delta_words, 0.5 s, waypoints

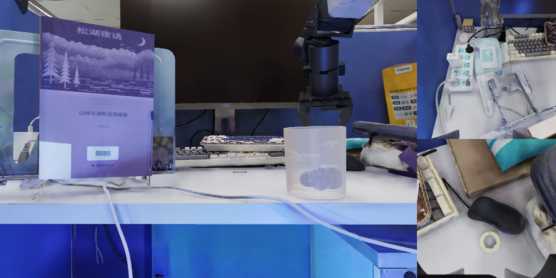R 258 -8 592, 21 85 49, 92 0 -40, 56. L -303 -198 377, 1 67 75, 100 0 -1, 74. Camera 73, 0 -1 100, 100 1 0

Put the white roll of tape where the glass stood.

R right 17 down 31 away 20 tipnear 1 cw 1 tipright 1 close 1 L right 0 open 1
